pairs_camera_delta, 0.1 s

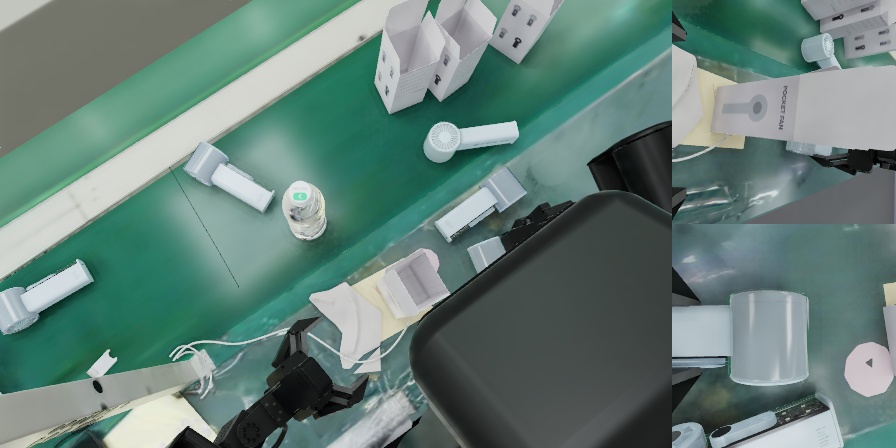R 324 36 928, -22 26 94, -34 -92 18, 43. L 12 182 805, 63 -41 66, 65 75 -15, 98. Camera 950, 0 -20 -98

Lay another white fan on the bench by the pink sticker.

R: position x=+1 y=+3 z=+2 rotation rx=-0.3 ry=+0.0 rz=+0.0 grip=-43 | L: position x=+0 y=+0 z=+0 rotation rx=+0.1 ry=+0.0 rz=+0.0 grip=+1
